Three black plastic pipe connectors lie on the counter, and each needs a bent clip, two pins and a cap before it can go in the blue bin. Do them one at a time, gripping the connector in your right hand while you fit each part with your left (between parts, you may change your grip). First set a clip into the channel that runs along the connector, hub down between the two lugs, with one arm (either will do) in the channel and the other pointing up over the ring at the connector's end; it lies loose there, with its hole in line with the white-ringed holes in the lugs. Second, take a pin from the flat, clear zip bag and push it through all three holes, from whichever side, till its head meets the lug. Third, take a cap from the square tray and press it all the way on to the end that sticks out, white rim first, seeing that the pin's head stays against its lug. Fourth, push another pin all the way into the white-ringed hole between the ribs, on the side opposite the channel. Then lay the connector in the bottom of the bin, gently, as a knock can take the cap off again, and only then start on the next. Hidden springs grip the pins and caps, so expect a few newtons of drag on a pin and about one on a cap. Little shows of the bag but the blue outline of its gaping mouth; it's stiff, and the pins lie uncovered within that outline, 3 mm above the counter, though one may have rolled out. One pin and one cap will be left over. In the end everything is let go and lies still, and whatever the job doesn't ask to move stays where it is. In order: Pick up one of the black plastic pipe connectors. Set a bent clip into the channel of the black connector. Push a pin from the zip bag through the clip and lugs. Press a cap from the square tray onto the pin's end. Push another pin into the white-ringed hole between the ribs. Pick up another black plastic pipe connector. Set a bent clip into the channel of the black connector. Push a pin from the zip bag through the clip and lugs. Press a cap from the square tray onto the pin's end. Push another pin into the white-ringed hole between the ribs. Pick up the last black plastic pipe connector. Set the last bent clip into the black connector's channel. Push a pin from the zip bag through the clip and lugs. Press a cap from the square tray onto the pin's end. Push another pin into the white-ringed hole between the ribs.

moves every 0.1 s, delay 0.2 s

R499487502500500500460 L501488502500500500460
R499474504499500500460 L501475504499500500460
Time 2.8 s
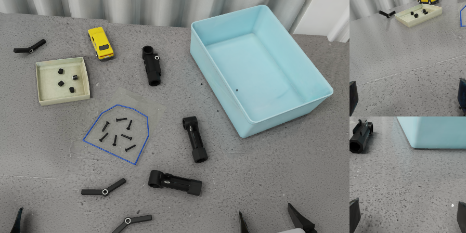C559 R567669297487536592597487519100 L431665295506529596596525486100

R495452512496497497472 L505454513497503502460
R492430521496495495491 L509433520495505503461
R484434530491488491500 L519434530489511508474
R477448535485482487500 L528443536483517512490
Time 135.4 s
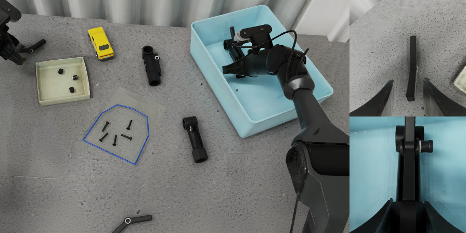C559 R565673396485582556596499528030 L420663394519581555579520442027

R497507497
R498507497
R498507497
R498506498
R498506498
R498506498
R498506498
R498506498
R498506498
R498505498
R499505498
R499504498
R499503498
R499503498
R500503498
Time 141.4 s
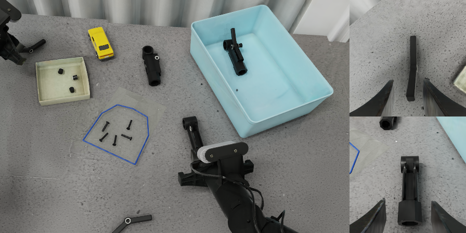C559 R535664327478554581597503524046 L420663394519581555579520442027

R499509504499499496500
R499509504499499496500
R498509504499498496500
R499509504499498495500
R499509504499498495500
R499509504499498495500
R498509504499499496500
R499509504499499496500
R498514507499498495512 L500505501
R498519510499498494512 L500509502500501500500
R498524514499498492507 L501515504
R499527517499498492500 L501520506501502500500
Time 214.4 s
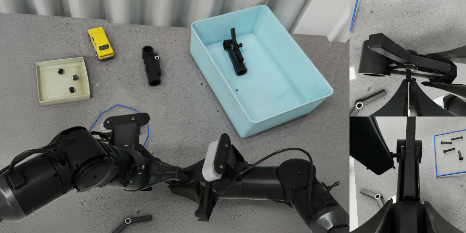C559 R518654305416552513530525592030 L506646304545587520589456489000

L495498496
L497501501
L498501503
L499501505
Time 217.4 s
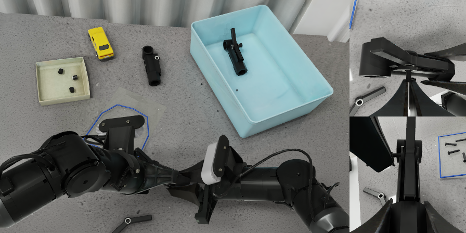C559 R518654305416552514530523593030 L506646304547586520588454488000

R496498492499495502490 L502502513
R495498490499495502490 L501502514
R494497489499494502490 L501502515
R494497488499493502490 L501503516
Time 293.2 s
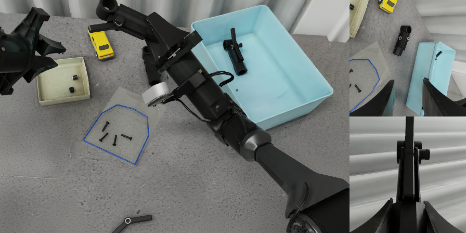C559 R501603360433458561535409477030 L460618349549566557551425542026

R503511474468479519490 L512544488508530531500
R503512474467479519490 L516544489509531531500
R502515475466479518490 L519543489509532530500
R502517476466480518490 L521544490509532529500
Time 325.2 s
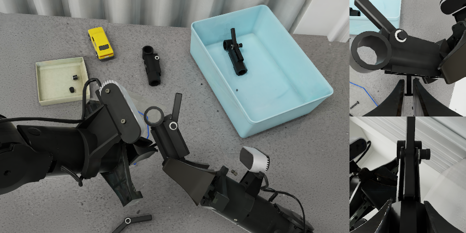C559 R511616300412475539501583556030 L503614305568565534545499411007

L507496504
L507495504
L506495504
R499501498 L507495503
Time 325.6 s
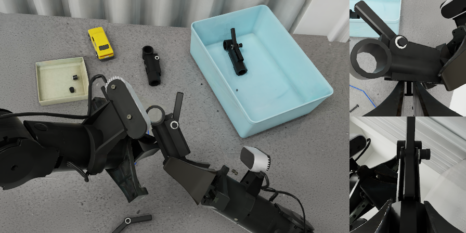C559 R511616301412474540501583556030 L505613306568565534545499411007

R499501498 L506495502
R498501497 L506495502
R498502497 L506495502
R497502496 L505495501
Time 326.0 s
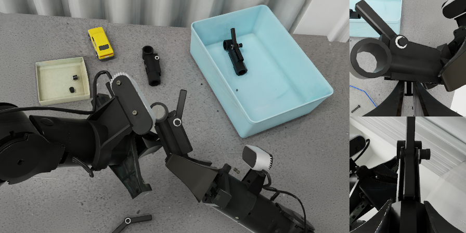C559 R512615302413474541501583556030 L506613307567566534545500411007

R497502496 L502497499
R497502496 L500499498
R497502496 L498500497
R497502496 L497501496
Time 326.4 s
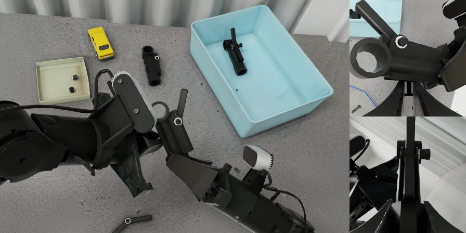C559 R512615302413473542501583556030 L506613307567567533545500411007

R497502496 L497501496
R498501496 L497501496
R498501497 L498500497
R499500498 L498500497
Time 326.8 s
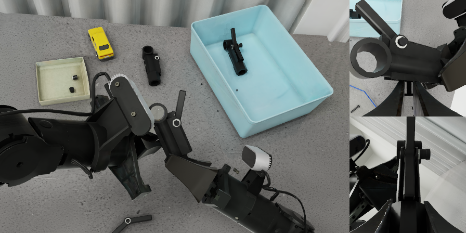C559 R512616302413474541502583556030 L506613307567566534546499411007

R499500498 L499500498
R499500498 L499499498
L499499498
L499499498
L499499498
L499500498
L499499498
hold
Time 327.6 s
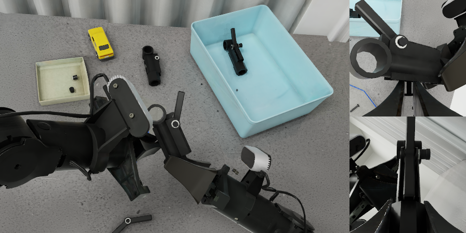C559 R511616301412474540502583556030 L505613306567566534546499411007

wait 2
L497501498501501500514
L494503497501502500512
L491505496500503500508
R501500501 L487504497
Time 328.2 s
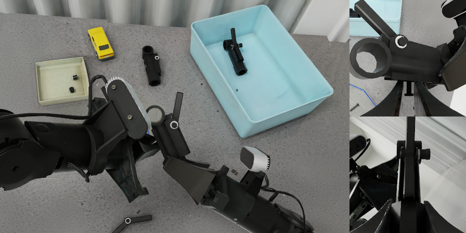C559 R511616301412475540501583556030 L505614306567566534545499411013

R502499502 L487504498500502500500
R502499502 L488504499
R502499502 L492502500
R502499502 L494501500
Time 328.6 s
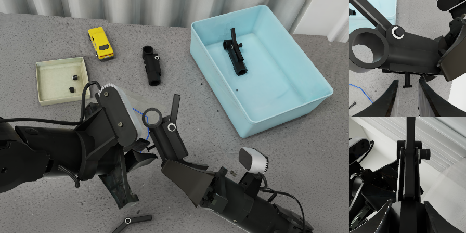C559 R510616300411475539501583556030 L502615304569565531542499409018

R502499502 L496501501
R502499502 L496501501
R502499502 L496501501
R502499502 L496501501
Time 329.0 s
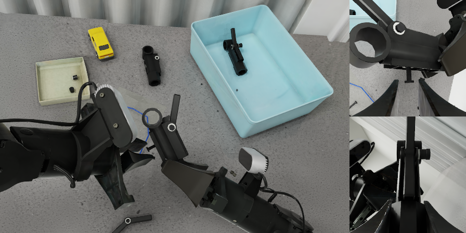C559 R510616300411475539501583556030 L502616304570565531542499409018

R502500502 L496501501
R502500502 L496501501
L497501500
L498501500
L498501499
L498502499
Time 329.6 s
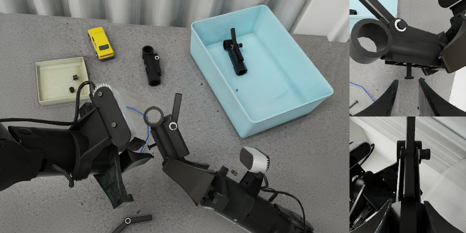C559 R511616300412475539502583556030 L501615304569565532542499409018

L499502499
L499502499
hold
hold
L499501499
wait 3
L500501499500501501483
L500501499500501501483
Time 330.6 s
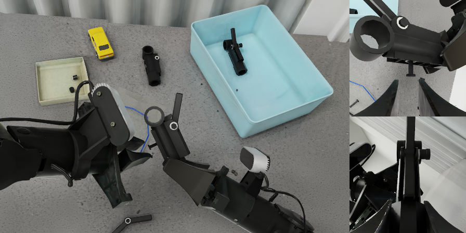C559 R511616300412475539501583556030 L501616304569565532542499409018

L500500500500501500495
hold
hold
hold
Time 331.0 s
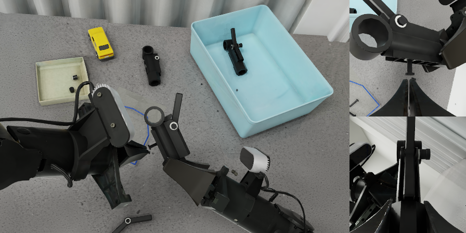C559 R511616300412475539501583556030 L501616304569565531541499409000

L501500500
L502500500
L503500501
L504500501500501501500
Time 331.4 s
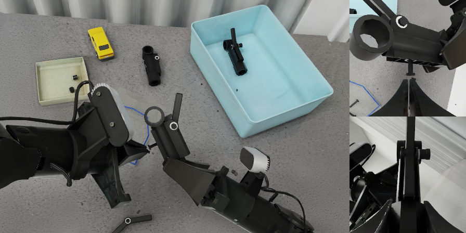C559 R511616300412475539501583556030 L501616304569565531541499409000

L505499501
L505501501
L505503501
L504504501
L504503501
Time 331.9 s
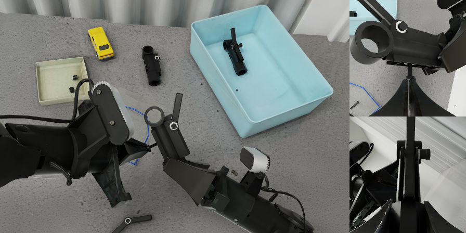C559 R511616300412475539501583556030 L501614304570565531541499409000

L503503501
L503503501
L503503501
L503503501
L503503501
L503503501
L503503501
L503503501
L503503501
L502502501
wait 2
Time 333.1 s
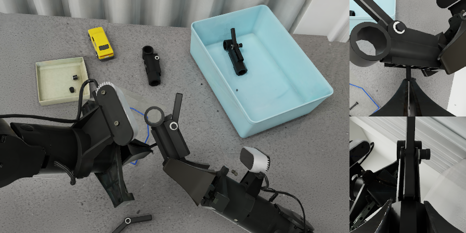C559 R511616300412475539501583556030 L502615305569565530540499408000

hold
L501500501
L502500502
L504499503
L506498504
L508497504
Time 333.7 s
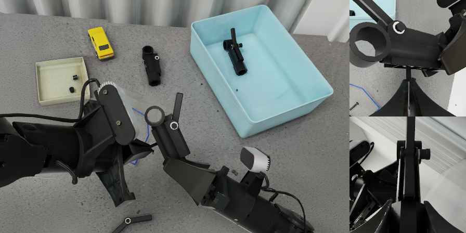C559 R511616301412474540501583556030 L502615305569566530540500408000

L508497504
R498500498 L509496504
R498500498 L509496504
L509496504
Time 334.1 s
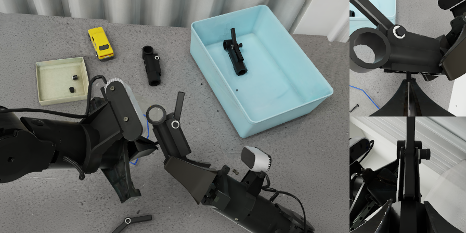C559 R511616301412474540501583556030 L504615306569566530540500408000

L508496504
L508495504
R498500498 L509494504
R498500497 L511494505
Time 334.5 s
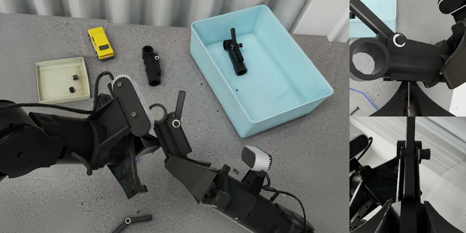C559 R512616301413474541501583556030 L506614307568567530540500408000

R498500497 L512493505
R497500496 L513492505501500497500
R496500494 L500500500500500500500
R495500493501497499490 L500500500
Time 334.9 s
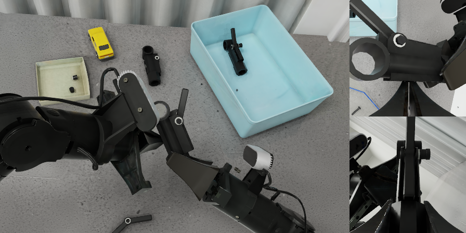C559 R512616303414474543502584555030 L507614308566569530540500409000

R495500493501497499490
R496500493502497499490 L501498500
R496499493502497499490 L502498500
R496499493502497499490 L502498500
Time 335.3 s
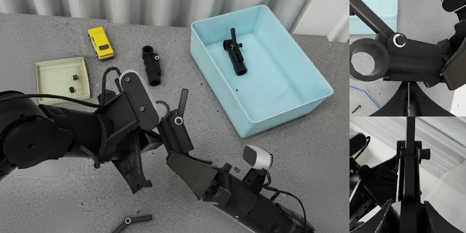C559 R512616303414475543503584554030 L506615308565570529540500409000

R496499493502497499490 L495497497501500498527
R496499493502497499490 L487497493501500499527
R496499493502497499490 L474497487501500498519
R499498497 L465495480
R504494517502507498490 L457502498499492499500
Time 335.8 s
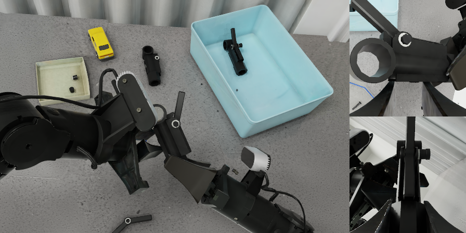C559 R511617301412476541502583555030 L505616308565571529541500409026

R507490536504514496490 L455510519497483502500
R513486559506523492490 L453520539495475503500
R518486577506530489490 L451526549494470504500
R526488586504533486490 L446527552495467504500
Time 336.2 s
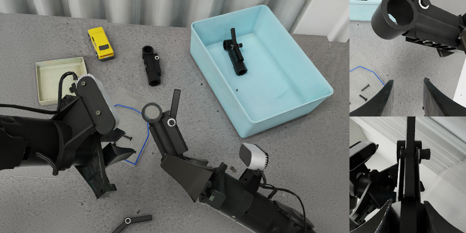C559 R510615304412476542507580559030 L492617309562571534549499413027

R531489587503534485490 L445527553496465503500
R537490584502533483490 L441529552496465503500
R540490581501533482490 L438529549496466504500
R546491577500532481490 L438527542497469504500
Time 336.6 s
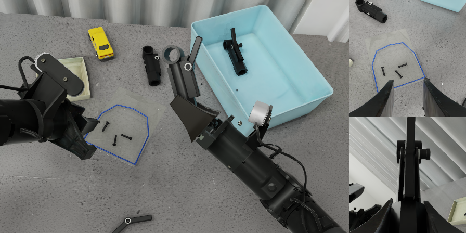C559 R516611329426486566538573558030 L475625324544576549577497436027

R550492574498531481490 L440525536497471503500
R555493569496529480490 L446521528498475503500
R558494565494528479490 L451518523499478503500
R563497559491527477490 L460513516500483503500
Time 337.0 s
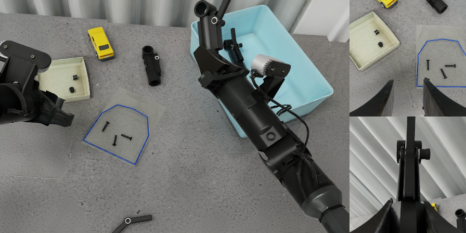C559 R528611355450500587569561539030 L457633337523579556594497465027

R566499555488525476490 L467511512500486503500
R570504548484523475490 L477507507501491503500
R572507542480520475490 L485504504501495502500
R571513531475514476490 L490502502501498502500
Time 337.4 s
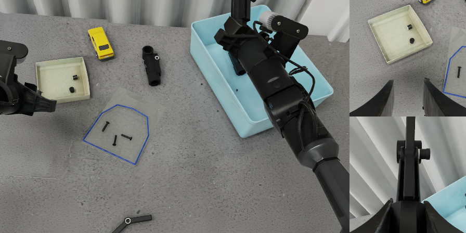C559 R546615377479522595590543510030 L446637342512580558598498483027

R569517523471509476490 L492501501
R560519511471502479490 L493501501
R552519502472498482490 L494501501
R540515493476495487490 L494501501
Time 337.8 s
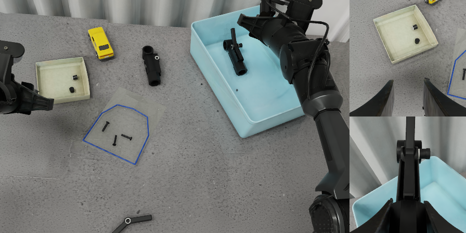C559 R566627390500554584597519488030 L444638342510580559599498485027

R532511489480493490490 L494501501
R522503487487495494490 L494501500
R517498487492496496490 L494501500
R512487487498499497490 L494501500
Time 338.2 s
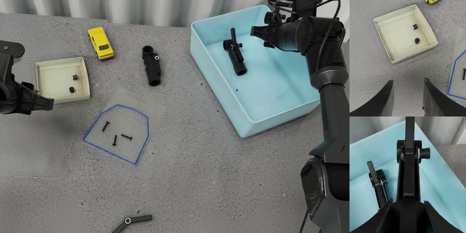C559 R577641392503577564600503492030 L444638342510580559599498485027

R510479488 L495500500
R509474489503501498490 L495500500
R509474489503502498490 L495500500
R509474489503502499490 L495500500
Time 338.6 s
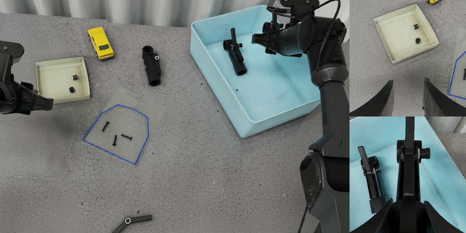C559 R578645391502581559600501496030 L444638342510580558599498485027

R509474489503502499490 L495500500
R509474489503502499490 L495500500
R509474489503502498490 L495500500
R509474489503502498490 L496500500
R509474489503502498490 L497499500
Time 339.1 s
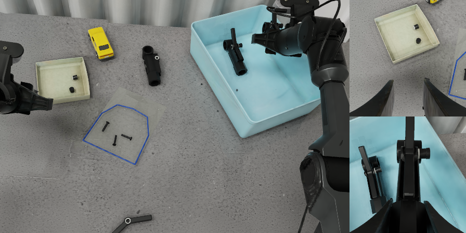C559 R578645391501581559600501496030 L444638342510580559599498485027

R509474489503502498490 L498499500
R509474489503502498490
R509474489503502498490
R509474489503502498490
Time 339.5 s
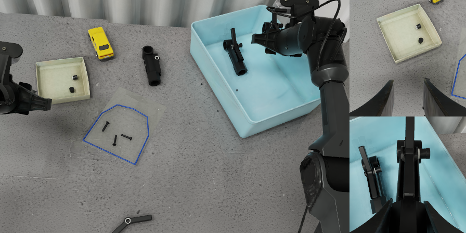C559 R578645391501581559600501496030 L443638342509580559599499486027

R509474489503502498490
R508475490503502499490
R507479493503502499490
R504487496
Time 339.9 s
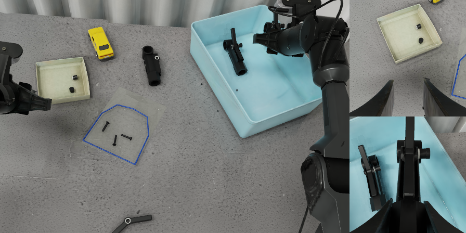C559 R579643390502581559600501496030 L443638342509580559599499486027

R502495498
R501497498
R501497499
R501497499
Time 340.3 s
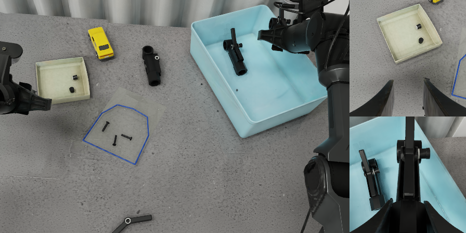C559 R580640389503580561600500495030 L443638342509580559599499486027

R501497499
R501497499
R501497499
R501503500501500500508
R501509501
R501521503
R501531504
R501537504
R501539504
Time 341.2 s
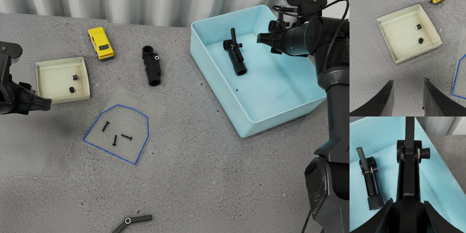C559 R580643389503579561600500495030 L443638342509580559599499486027

R500537503
R500535502
R500533501
R500532502
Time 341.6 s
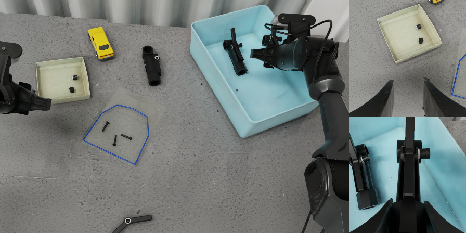C559 R580656389503580560600500495030 L443638342509580559599499486027

R499530502
R500529502
R499529501
R499529500
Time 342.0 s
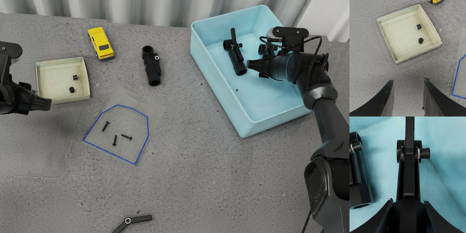C559 R581664389503579562600500494030 L443638342509580559599499486027

R499527499
R499524499
R499521499
R499522498
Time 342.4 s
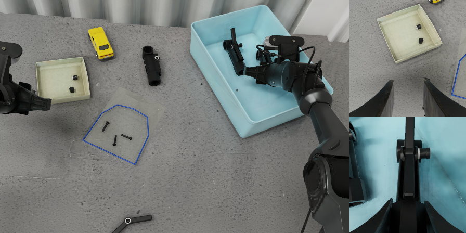C559 R581669389503578563600500494030 L443638342509580559599499486027

R498521497497500500500
R498520496496500500500
R498520496496500500500
R498520496495500500500
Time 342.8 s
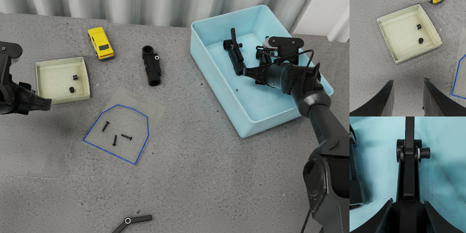C559 R581670389504576564600500494030 L443638342509580559599499486027

R498520496495499500500
R499520496495499500500
R499520496495499500500
R499520496495500501500
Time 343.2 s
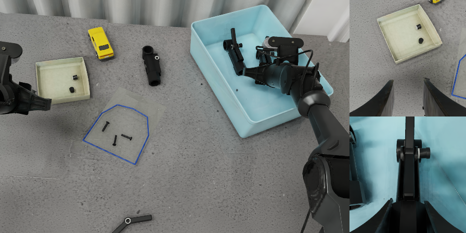C559 R581670389504576565600500494030 L443638342509580559599499486027

R499520496495500501500
R499520496495500500500
R499520496496500500500
R498520496495500501500
R499520496495499501500
R499520496495499500500
R499520496495499500500
R499520496495500500500
R498520496495500501500
R498520496495500501500
R499520496495500500500
R499520496495500501500
R498520496495500501500
R499520496495499500500
R499520496495500501500
R498520496495500501500
R499520496495500501500
R498511494495500500516
R498503493495500501516
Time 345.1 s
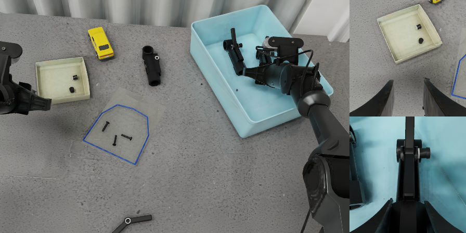C559 R581670389504576565600500494030 L443638342509580559599499486027

R498490492496500501510
R498474492
R498457493
R498448493
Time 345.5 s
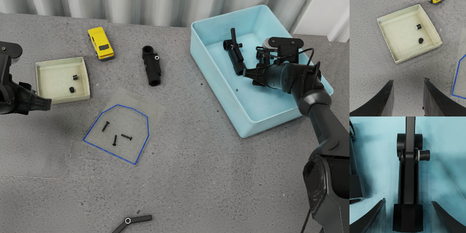C559 R581669388504579562600500494046 L443638342509580559599499486027

R485446495500495502500
R471446496502490504500
R447459500506482507500
R429471504510476509500
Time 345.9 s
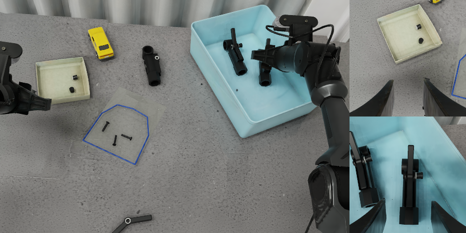C559 R579650387503577564600500496046 L443638342509580559599499486027

R418482508515474510500
R414486511518475512500
R414490509521480512500
R416493507522485512500
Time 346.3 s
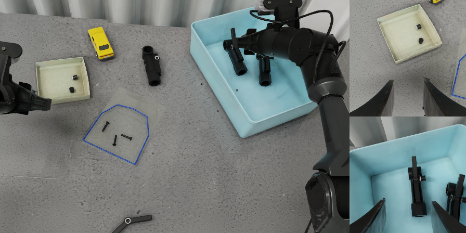C559 R558638388479568571598508520046 L443638342509580559599499486027

R418501502520493510500
R420508497518500509500
R429524487513507504500
R438538479509511500500
